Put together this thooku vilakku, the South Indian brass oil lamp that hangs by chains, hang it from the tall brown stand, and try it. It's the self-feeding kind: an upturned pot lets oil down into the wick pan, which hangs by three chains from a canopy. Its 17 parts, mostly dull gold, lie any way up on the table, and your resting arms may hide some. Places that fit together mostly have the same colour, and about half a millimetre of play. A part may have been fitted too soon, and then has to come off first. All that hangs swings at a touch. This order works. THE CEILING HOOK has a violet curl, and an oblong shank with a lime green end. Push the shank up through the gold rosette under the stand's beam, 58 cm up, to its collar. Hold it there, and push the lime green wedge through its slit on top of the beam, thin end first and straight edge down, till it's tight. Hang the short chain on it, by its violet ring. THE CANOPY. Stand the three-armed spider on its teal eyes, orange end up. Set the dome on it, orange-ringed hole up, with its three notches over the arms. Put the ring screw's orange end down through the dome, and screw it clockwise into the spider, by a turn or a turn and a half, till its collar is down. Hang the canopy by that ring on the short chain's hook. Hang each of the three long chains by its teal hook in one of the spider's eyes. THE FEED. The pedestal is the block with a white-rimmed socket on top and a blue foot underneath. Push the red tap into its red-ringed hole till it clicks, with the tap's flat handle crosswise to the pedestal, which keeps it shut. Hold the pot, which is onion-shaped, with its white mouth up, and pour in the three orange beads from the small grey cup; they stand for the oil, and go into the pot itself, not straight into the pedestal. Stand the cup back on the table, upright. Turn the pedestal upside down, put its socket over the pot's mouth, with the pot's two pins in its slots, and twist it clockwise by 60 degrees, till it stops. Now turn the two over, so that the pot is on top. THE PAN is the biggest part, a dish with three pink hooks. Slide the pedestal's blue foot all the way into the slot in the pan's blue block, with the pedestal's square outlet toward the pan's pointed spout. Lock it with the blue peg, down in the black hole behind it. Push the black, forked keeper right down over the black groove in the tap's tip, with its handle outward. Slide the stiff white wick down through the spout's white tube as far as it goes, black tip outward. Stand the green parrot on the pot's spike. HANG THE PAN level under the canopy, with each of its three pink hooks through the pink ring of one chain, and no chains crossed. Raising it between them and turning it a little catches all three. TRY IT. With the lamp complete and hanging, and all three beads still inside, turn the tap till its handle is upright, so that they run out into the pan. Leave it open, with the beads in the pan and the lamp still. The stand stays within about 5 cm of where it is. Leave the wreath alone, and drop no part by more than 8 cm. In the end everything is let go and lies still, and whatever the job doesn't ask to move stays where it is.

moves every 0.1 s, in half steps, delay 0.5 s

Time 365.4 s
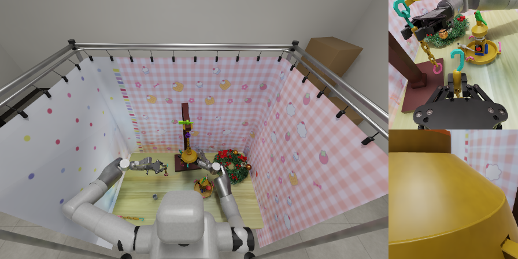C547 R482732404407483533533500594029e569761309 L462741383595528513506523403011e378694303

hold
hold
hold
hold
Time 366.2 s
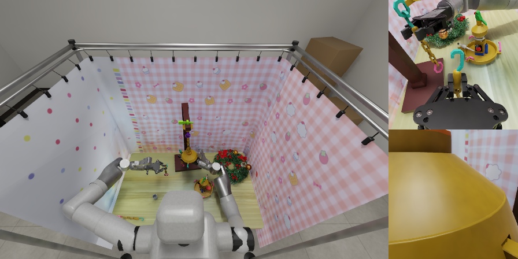C547 R482732404407483533533500594029e569761309 L462741383595528513506523403011e378694303

hold
hold
hold
hold
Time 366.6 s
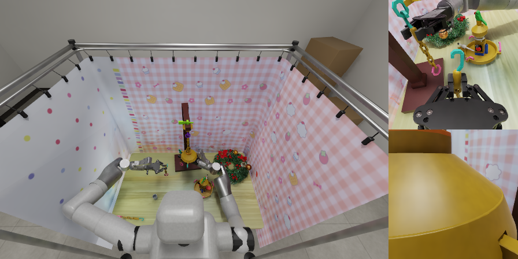C547 R482732404407483533533500594029e569761309 L462741383595528513506523403011e378694303

hold
hold
hold
hold
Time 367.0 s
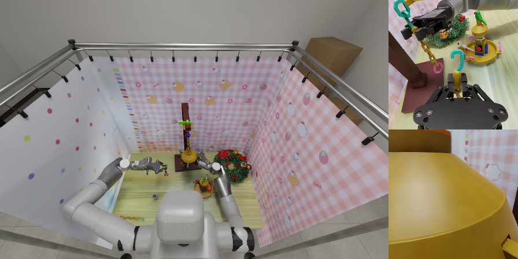C547 R482732404407483533533500594029e569761309 L462741383595528513506523403011e378694303

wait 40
R522504491 L530500507496490492490
R545508484 L559500513493480482490
R542512490 L554504500493488486490
R550512490494504498500 L554508498491490488490
R563512483490506498500 L562504507491482484490
R561512487492506496500 L558506499493488486490
R561512487492506496500 L554508494495492488490e507524514
R569510485488508495500 L558506501495490486490e509528518
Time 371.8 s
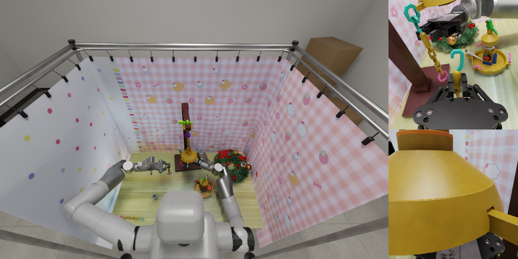C547 R486732403407482533533500594029e572762307 L469740385595522521517520403011e378695304

R571512485488510493500 L560506497493492486490
R571510485488510493500 L558504495495494488490
R573510485488508493500 L558502497497496488490
R571510487488508493500 L556502494496498490490
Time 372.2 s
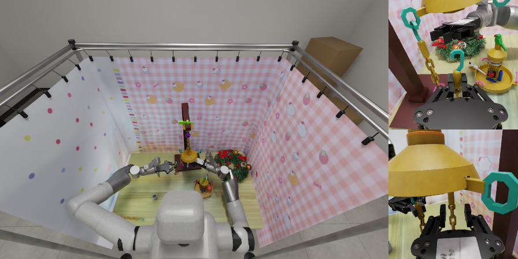C547 R497734400408485536536505593029e578762301 L479741387594513531529513405011e379697306

R571510485488508495500 L554502496496498490490
R573510483488510495500 L552498496498498490490
R569512485488510493500 L550498496498498492490e517526521
R569510485488508493500 L546494498498498494490e515526517
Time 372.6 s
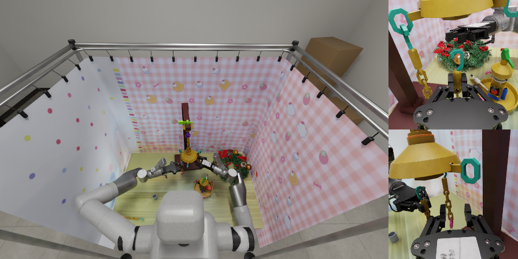C547 R511735397410492543542512590029e585762293 L490742388593506537537507407011e381701310

R573510485488508493500 L542490500498498492490
R569510485488510493500e519490467 L538490500498498492490
R569510485488510495500e517490469 L536488502498496494490
R571508483488508495500 L534486502500496494490
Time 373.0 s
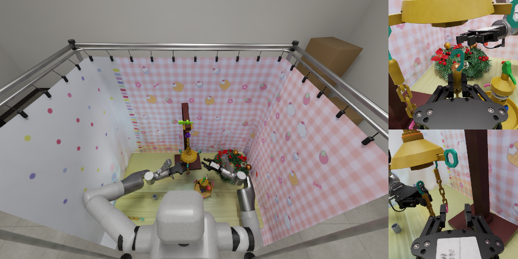C547 R525737394413498548547519586029e592760286 L500742388592500540540503408011e385705316

R569510485488508493500 L532484499500498496490
R538506492492506496500 L532484501498496496490
R512502497 L536480506498494494490
L536478504500494494490
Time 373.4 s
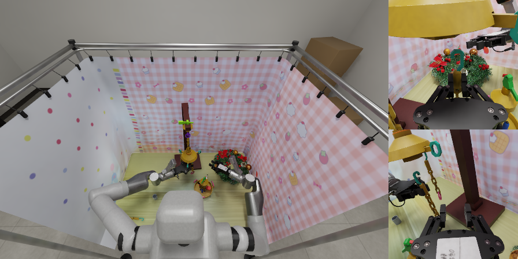C547 R538739391416505554553524581029e596758279 L507740389590496543543500410011e389708320

L532480501500494494490
L528480501500494494490e516518511
L528482501500494496490e514518509
L518490501
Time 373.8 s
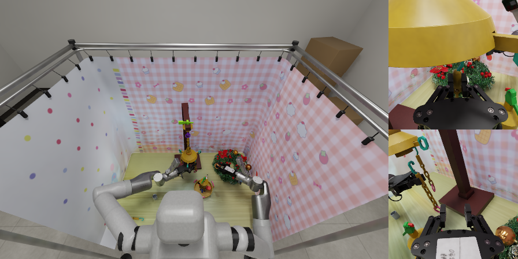C547 R548740389418510557557528577029e600755275 L513737390588493547547498412011e392710323

L516490499500500496490
L514490503498496496490
L516488503
L512492499
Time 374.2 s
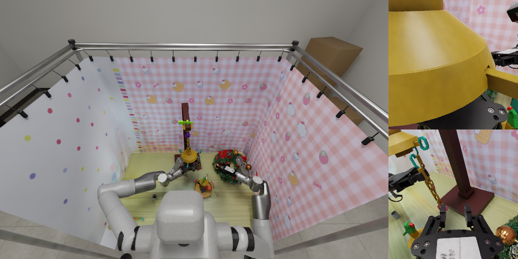C547 R548740389419511557557528577029e600755275 L519733392585490552552496414011e395712326

L510492500500498498490
L510490502
L514490499500498498490
L512490501
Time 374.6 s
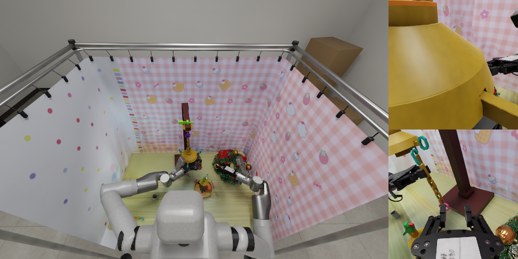C547 R549740389419511557557528577029e600755275 L521731393583488554554494416011e397713327

L512492497
L508494498
L504496498
L502496498
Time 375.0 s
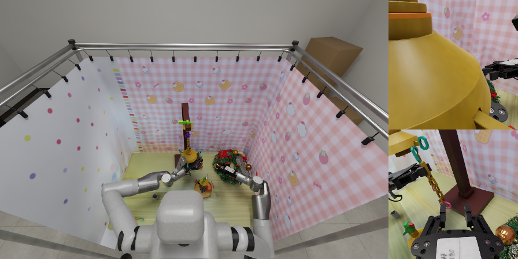C547 R549740389419511557557528577029e600755275 L523730394582488556555493417011e398713328

hold
hold
hold
hold
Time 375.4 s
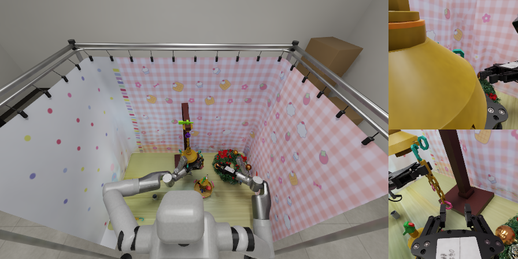C547 R549740389419511557557528577029e600755275 L524729394582487556556493417011e399714329

L495502512502498500490
L491502522
L489502526
L491502522
L491500520
L491500516
L493500512
L496504508
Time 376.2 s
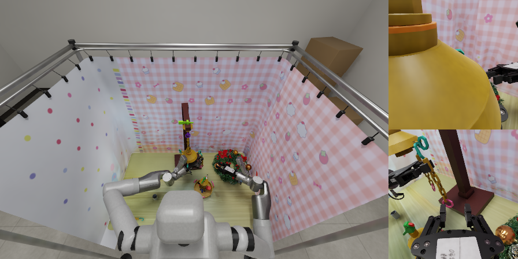C547 R549740389419511557557528577029e600755275 L523729396581487557556494418011e399713329

L498508508
L500512502
L504516494
L504512494
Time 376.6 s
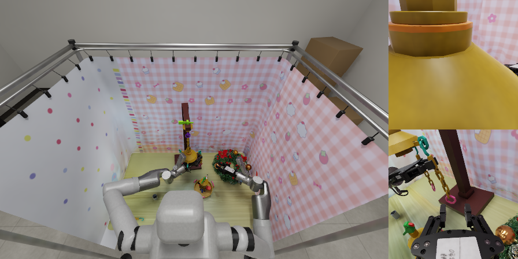C547 R549740389419511557557528577029e600755275 L521729399581487557556494418011e399713329

L502508498
Le500510496
Le498510496
hold
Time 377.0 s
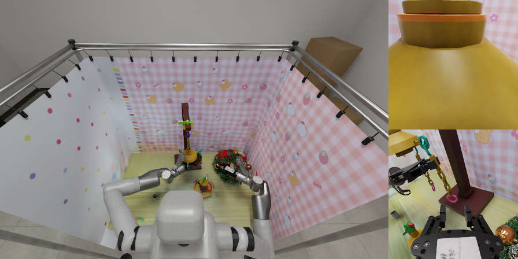C547 R549740389419511557557528577029e600755275 L521730400581487557556494418011e399714329

hold
hold
hold
hold
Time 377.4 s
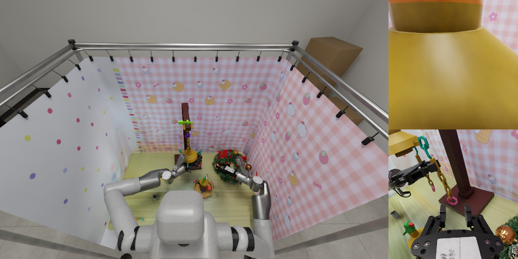C547 R549740389419511557557528577029e600755275 L522731400581487557556494418011e400715329

hold
hold
hold
hold
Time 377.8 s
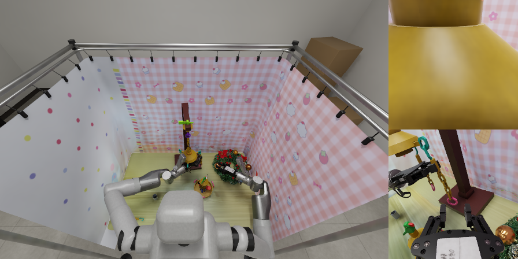C547 R549740389419511557557528577029e600755275 L522732400581487557556494418011e400715329

hold
hold
hold
hold
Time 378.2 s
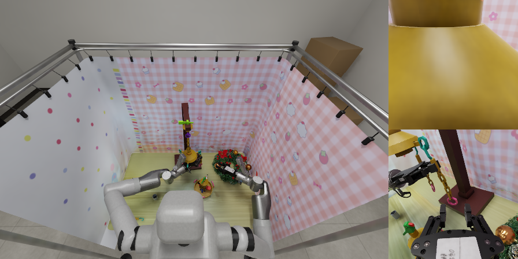C547 R549740389419511557557528577029e600755275 L521732400581487557556494418011e400716329

hold
hold
hold
hold
hold
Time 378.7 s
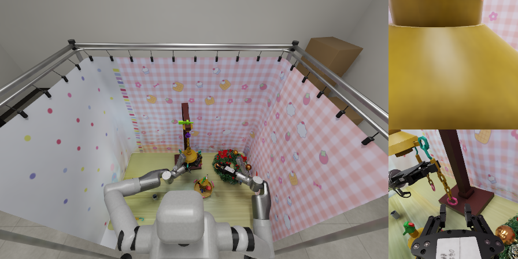C547 R549740389419511557557528577029e600755275 L521732400581487557556494418011e400716329

hold
hold
hold
hold
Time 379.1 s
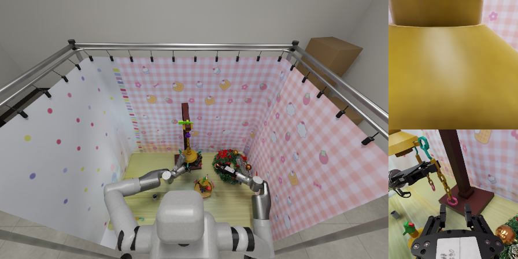C547 R549740389419511557557528577029e600755275 L521732400581487557556494418011e400716329

hold
hold
hold
hold
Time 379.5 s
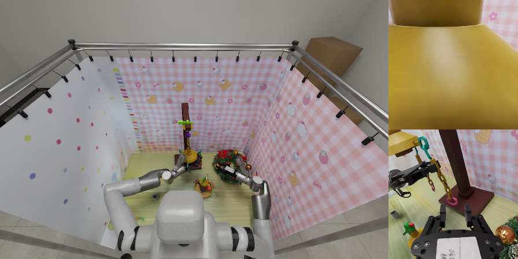C547 R549740389419511557557528577029e600755275 L521732400581487557556494418011e400716329

hold
hold
hold
hold
hold
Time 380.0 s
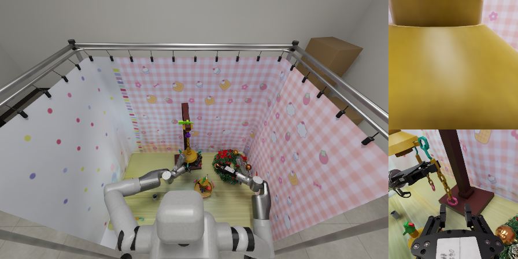C547 R549740389419511557557528577029e600755275 L521732400581487557556494418011e400716329

hold
hold
hold
hold
hold
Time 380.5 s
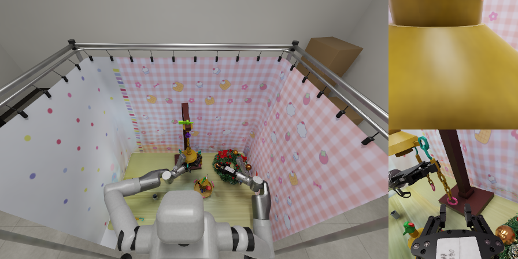C547 R549740389419511557557528577029e600755275 L521732400581487557556494418011e400716329

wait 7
L500500500500500500520
L500500500500500500520
L500500500500500500516
hold
hold
hold
hold
hold
hold
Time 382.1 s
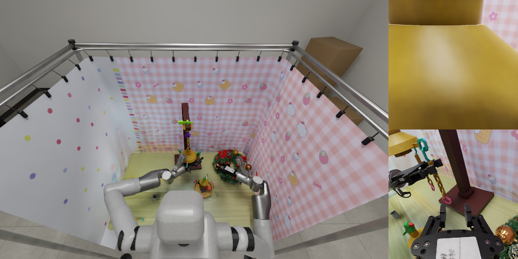C547 R549740389419511557558528577029e600755275 L521732400581487557556494418030e400716329

hold
hold
hold
hold
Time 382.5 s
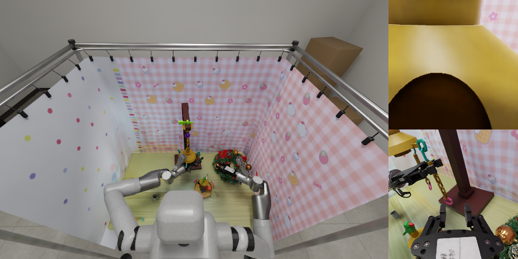C547 R549740389419511557558528577029e600755275 L521732400581487557556494418030e400716329

hold
hold
hold
hold
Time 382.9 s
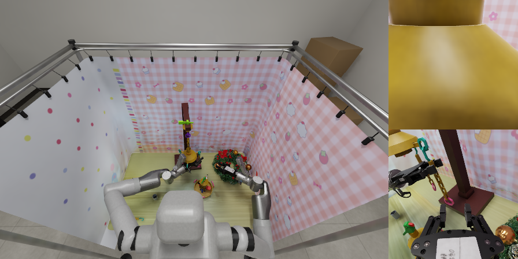C547 R549740389419511557558528577029e600755275 L521732400581487557556494418030e400716329

hold
hold
hold
hold
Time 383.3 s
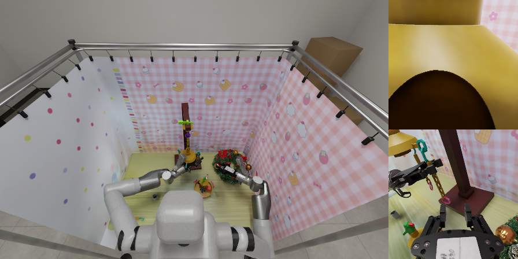C547 R549740389419511557558528577029e600755275 L521732400581487557556494418030e400716329

hold
hold
hold
hold
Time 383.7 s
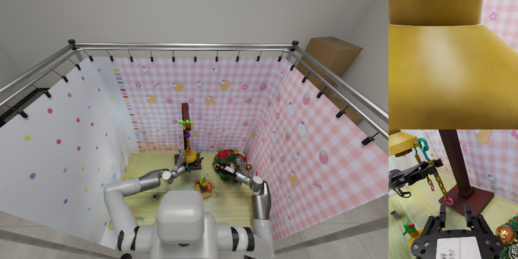C547 R549740389419511557558528577029e600755275 L521732400581487557556494418030e400716329

hold
hold
hold
hold
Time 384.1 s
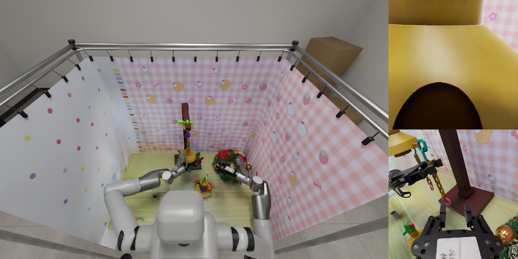C547 R549740389419511557558528577029e600755275 L521732400581487557556494418030e400716329

hold
hold
hold
hold
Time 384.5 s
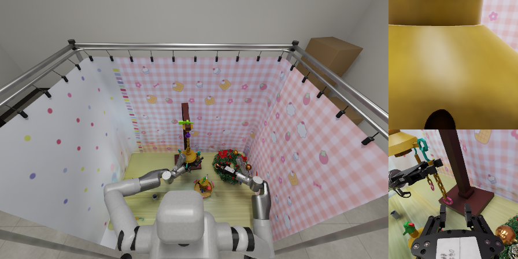C547 R549740389419511557558528577029e600755275 L521732400581487557556494418030e400716329

hold
hold
hold
hold
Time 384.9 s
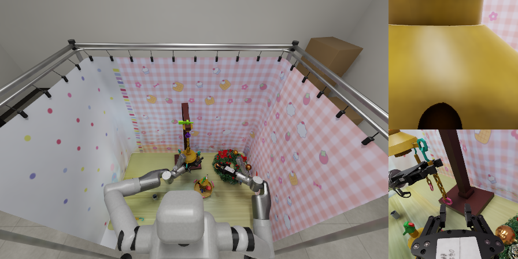C547 R549740389419511557558528577029e600755275 L521732400581487557556494418030e400716329

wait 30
L485504487
L467506477
L455520466498508498500
L452530460496514498500
L448544464494516500500
L452544462494518500500
L455546468494516500500e476514465
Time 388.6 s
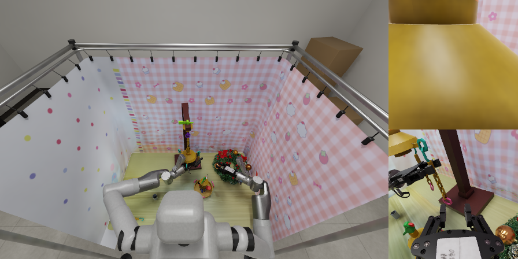C547 R549740389419511557558528577029e600755275 L519732399581487557556494418030e398715327

L457546468494518498500e481516469
L455548468492520498500
L455548470494520498500
L467536479496514500500
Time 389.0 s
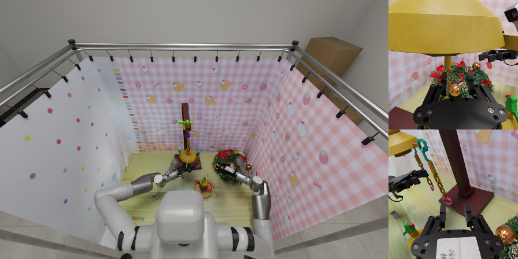C547 R549740389419511557558528577029e600755275 L510738390587487547546491412030e391715320

L473532483496512500500
L475526481496512500500
L477528485496510500500
L481522487496508500500
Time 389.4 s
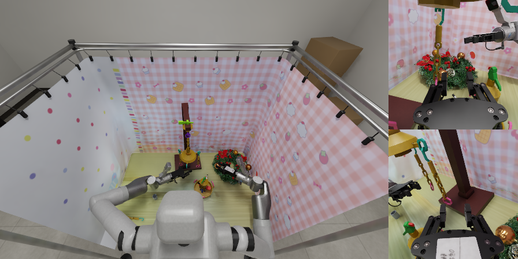C547 R549740389419511557558528577029e600755275 L502746382593487534532487406030e387717315

L486518489498506500500
L490514492498506500500
L490512494
L492510494498504498500e500512494
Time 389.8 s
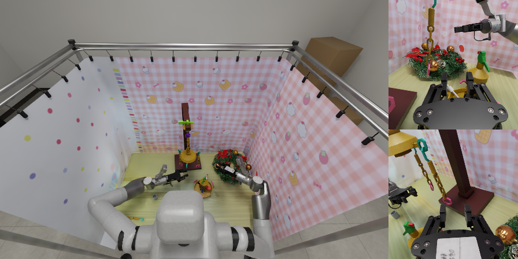C547 R549740389419511557558528577029e600755275 L497752378596487525522484404030e387718313

L492510492e500512494
L492510496498504500500
L494506494
hold
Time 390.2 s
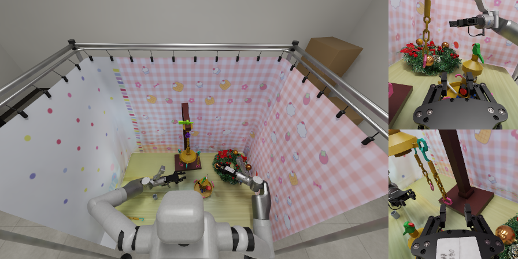C547 R549740389419511557558528577029e600755275 L494756376597487520518483403030e387719313

hold
hold
hold
hold
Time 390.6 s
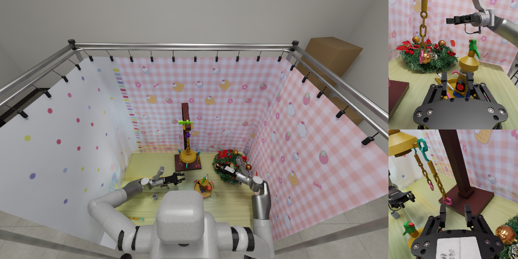C547 R549740389419511557558528577029e600755275 L492758374598487517515482403030e387720312

L502500500e502504500
L508498498502500498500e502514494
L514494497506498496500e505528486
L518494499508496494500e505540478
L516492501508494494500e507546470
L508494508508490494500e506550462
L497494514508486496500e506548456
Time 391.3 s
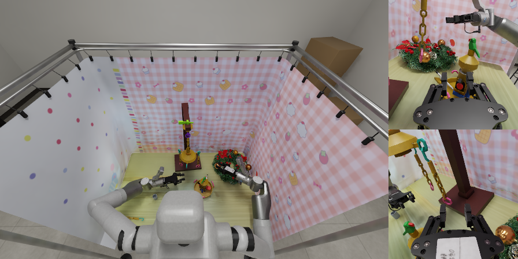C547 R549740389419511557558528577029e600755275 L492758374598487517515482403030e387721311

L487498517508482498500e506544452
L479500517508482498500e504538454
L477506517508484500500e506532458
L479506515506486502500e505524466
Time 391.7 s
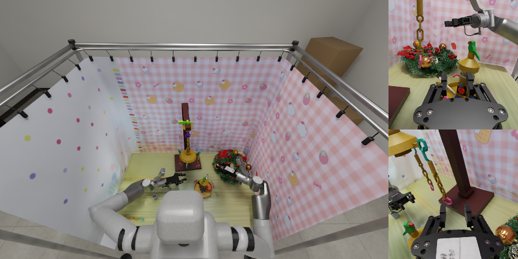C547 R549740389419511557558528577029e600755275 L495757374597484519517488402030e387728307

L485502511502490500500e503514478
L494500506e502506490
hold
hold
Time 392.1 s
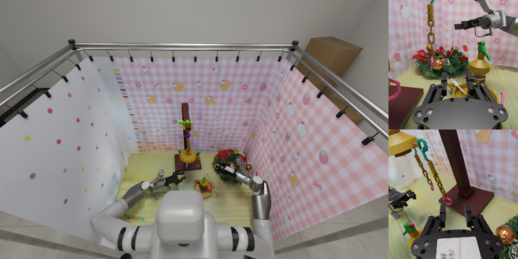C547 R549740389419511557558528577029e600755275 L492757377594482528528495404030e388736298

hold
hold
L500500498e500500498
L498500494e498502492
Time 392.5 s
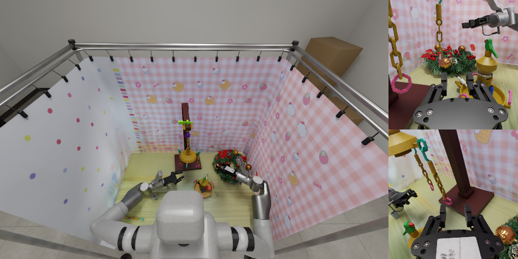C547 R549740389419511557558528577029e600755275 L489758378593482533533496406030e389739294

L499500488500502502500e499506486
L495502480500504504500e499508476
L491502474502504504500e497510468
L487506469502502506500e498510462
L483510467502502508500e498510454
L478512463502502508500e498508448
L472514461501500512500e497506442
